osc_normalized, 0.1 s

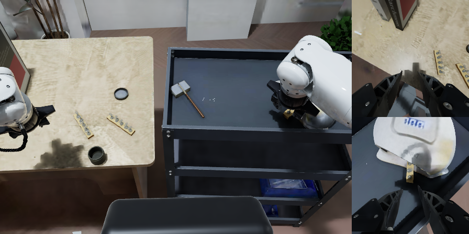R 512 -330 136, 20 -21 -96, -72 -69 1, 34. L 459 392 133, 30 17 -94, 49 -87 0, 34. Camera 4 12 832, 58 -2 -82, -2 -100 1

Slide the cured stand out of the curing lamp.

[0.027, -0.019, -0.048, -0.010, -0.027, -0.018, 0.10, 0.000, 0.000, 0.000, 0.000, 0.000, 0.000, 0.12]
